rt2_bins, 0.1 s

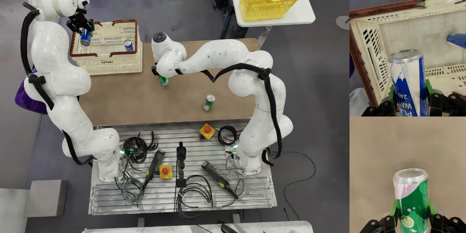R 449 63 57, 0 -1 -100, 0 -100 1, 54. L 624 487 256, -1 0 -100, 0 -100 0, 54. Camera -258 13 1177, 36 0 -93, -5 -100 -2

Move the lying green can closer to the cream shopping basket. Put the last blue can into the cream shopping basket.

0 128 128 123 128 128 128 215 128 128 118 128 128 128 216
